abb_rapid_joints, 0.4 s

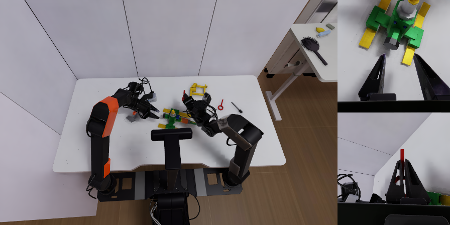R joints 37 104 -38 -58 -20 66, 398 -102 136, 94 28 -20, -4 -48 -88, 5. L joints -24 120 -87 36 -48 49, 323 52 68, -13 -76 -63, -97 -5 25, 45. Camera -144 24 921, 49 -3 -87, -5 -100 1
T_ROB_R: MoveAbsJ [37.1,104.5,-37.6,-57.7,-20.3,66.5], vmax, fine, tool0;
T_ROB_R: g_MoveTo 5.2;
T_ROB_L: MoveAbsJ [-24.3,119.5,-86.7,36.3,-47.9,49.1], vmax, fine, tool0;
T_ROB_L: g_MoveTo 44.7;

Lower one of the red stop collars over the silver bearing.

T_ROB_R: MoveAbsJ [51.8,103.9,-38.2,-63.8,-36.2,88.4], vmax, fine, tool0;
T_ROB_R: g_MoveTo 0.0;
T_ROB_L: MoveAbsJ [-35.0,106.0,-71.4,16.3,-30.3,11.4], vmax, fine, tool0;
T_ROB_L: g_MoveTo 44.4;
